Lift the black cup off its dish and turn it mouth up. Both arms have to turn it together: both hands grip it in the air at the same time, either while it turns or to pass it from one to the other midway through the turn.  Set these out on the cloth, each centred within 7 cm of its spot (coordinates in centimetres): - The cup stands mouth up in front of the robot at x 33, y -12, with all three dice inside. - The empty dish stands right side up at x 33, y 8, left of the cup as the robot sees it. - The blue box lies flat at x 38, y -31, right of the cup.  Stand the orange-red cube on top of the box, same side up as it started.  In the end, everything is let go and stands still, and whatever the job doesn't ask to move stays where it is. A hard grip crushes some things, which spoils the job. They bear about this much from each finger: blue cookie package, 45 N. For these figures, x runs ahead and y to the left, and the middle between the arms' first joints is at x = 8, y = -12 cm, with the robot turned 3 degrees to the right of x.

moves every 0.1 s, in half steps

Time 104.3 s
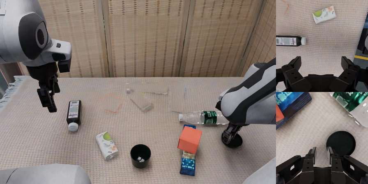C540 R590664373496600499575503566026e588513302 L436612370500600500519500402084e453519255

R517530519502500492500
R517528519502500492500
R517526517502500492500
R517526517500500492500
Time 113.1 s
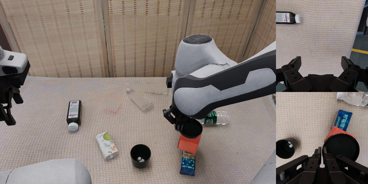C540 R536639367500600500600500507004e594515283 L408615360500600500519500402084e455520253

R408508501500526500496
R396508500498528502496
R412510501498524502496
R410510501498524502496
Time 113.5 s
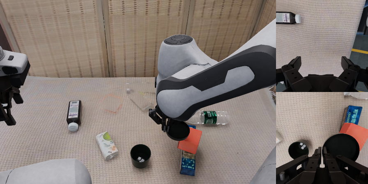C540 R525639365500600500600500494004e588513288 L408615359500600500519501402084e455520253

R406512501498526502496
R394512498500530502496
R408512499500524502496
R404514499498524502496
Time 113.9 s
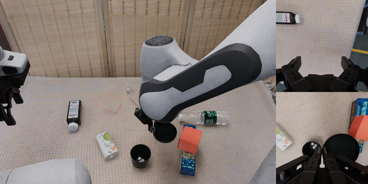C540 R513638364501600501598500482004e582512292 L408615359500600500519501402084e455520253

R402514497498526502496
R392514496498528502496
R406514497498524502496
R402516497498524502496
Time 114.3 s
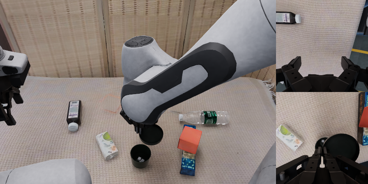C540 R501638363501600502595500470004e575512296 L408615360500600500519501402084e455520253

R398518496496526502496
R390518494496530504496
R404518495496524504496
R402518493496524502496
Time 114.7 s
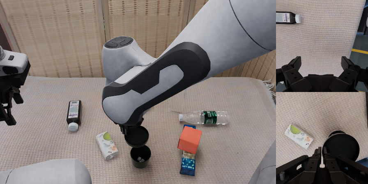C540 R490638362501600502591500458004e568512300 L408615360500600500519500402084e455520253

R398520490496526502496
R388518488496528502496
R404518489494522502496
R402520489494524502496
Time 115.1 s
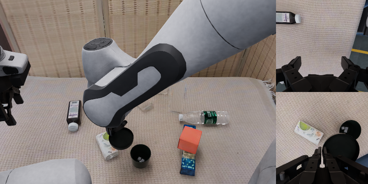C540 R477638361500600503585502448004e561513303 L408615359500600500519500402084e455520253

R401520487494526500496
R393520484494530500496
R409520485492524500496
R409532487494524500496
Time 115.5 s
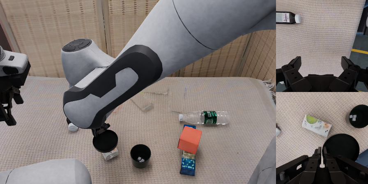C540 R465638359499600503578502437004e554515307 L408615359500600500519500402084e455520253

R406544489494526500496
R401554487494528500496
R416550489494522498496
R436570493494516498496
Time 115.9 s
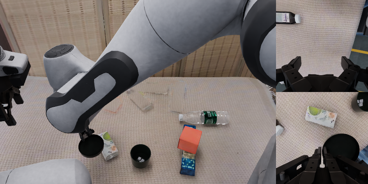C540 R455641357499600502569502428004e546518310 L408615359500600500519500402084e455520253

R454590497496512498496
R464608498496510500496
R468594500498506500496
R474598501
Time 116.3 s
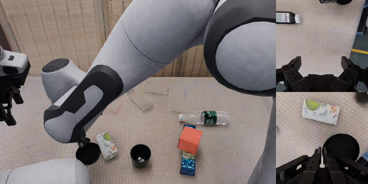C540 R452652357501600500566500425004e539522314 L408615359500600500519500402084e455520253

R476594501
R478590503
R482584503
R482572503
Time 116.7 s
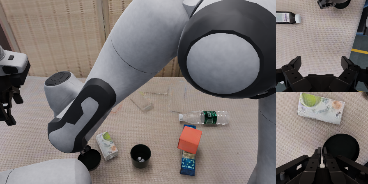C540 R451662357501600500566499425004e533526317 L408615359500600500519500402084e455520253

R482562503
R482554501
R484548501e475526525 Le490500497
R484546501e477526525 Le490500497
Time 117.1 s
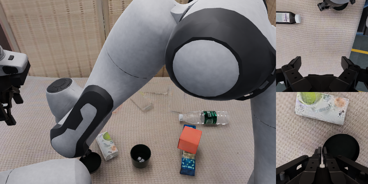C540 R451667357502600501566499425004e530529319 L408615359500600500519500402084e455520253

R486544501
R486544499
R486544499
R486538499
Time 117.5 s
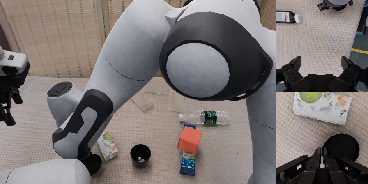C540 R451670357502600501566500425004e529530320 L408615359499600500519500402084e454520253

R486532499
R486526499
R486522499
R488520499
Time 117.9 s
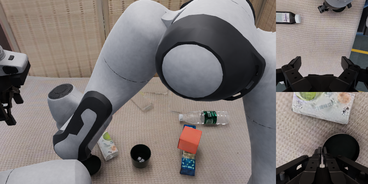C540 R450672357501600501566500425004e528531321 L408615360500600500519500402084e453520253

R492516500
R494508500
hold
hold
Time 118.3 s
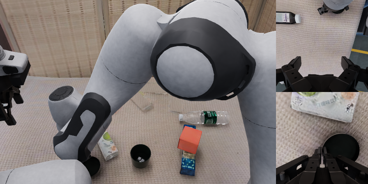C540 R449674357500600500566500424004e527533322 L408615360500600500519500402084e453520253

R502496500
R504496500
R504496498
R504496498
R504496498
R504496498
R504496498
R504496498
R504496498500500500520
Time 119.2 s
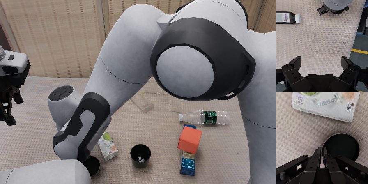C540 R449674357500600500566500425005e527533322 L408615360500600500519500402084e453520253

R504496498500500500520
R504498498500500500518
R504498498500500500509
R506500498
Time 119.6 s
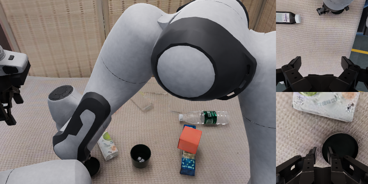C540 R449674357500600500566500425025e527533322 L408615360500600500519500402084e453520253

R506500498
hold
hold
hold
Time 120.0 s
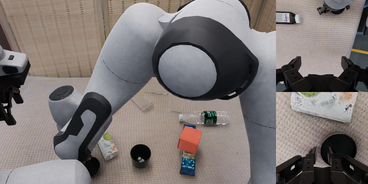C540 R449674357500600500566500425025e527532322 L408615360500600500519500402084e453520253

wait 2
R498468502
R500434502
R506390506500500500540
R516356507498500500540
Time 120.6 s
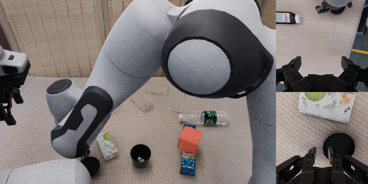C540 R449666358500600502565501424033e531529320 L408615360500600500519500402084e453520253

R528338510498500500540
R535332512496500500540
R543336512494498500539
R547342513494496500530
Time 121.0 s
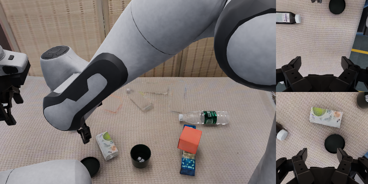C540 R453641363500600503564502423070e543520313 L408615360500600500519500402084e453520253

R536394504494494500520
R520442495494494500511
R509484488492494500500
R501506484492494500500
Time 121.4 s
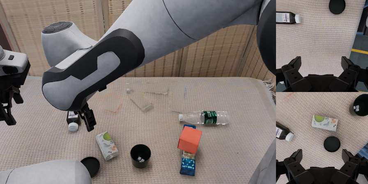C540 R456629364500600504564503423085e551516309 L408615360500600500519500402084e453520253

R499512486492496500500
R495508488492496500500
R492504492494496500500
R492502496
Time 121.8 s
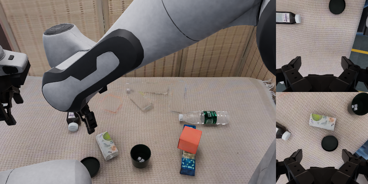C540 R457631362500600501565501424085e551516309 L408615360500600500519500402084e453520253

R494500500
R494500504
R494498506
R494498506
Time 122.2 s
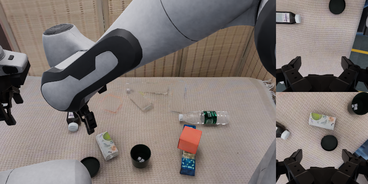C540 R456631362500600500566500425085e550516309 L408615360500600500519500402084e454520253

R496498504
hold
hold
hold
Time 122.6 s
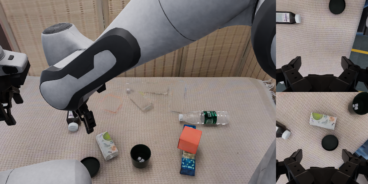C540 R456631363500600500566500424085e550517310 L408615360500600500519500402084e454520253

hold
hold
hold
hold
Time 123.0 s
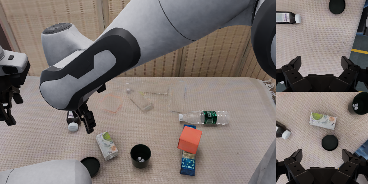C540 R456631363500600500566500424085e550517310 L408615360500600500519500402084e454520253

hold
hold
hold
hold
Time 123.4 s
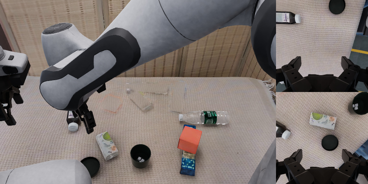C540 R456631363500600500566500424085e550517310 L408615359500600500519500402084e454520253

hold
hold
hold
hold
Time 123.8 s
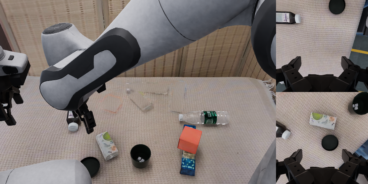C540 R456631363500600500566500424085e550517310 L408615359500600500519500402084e454520253

done
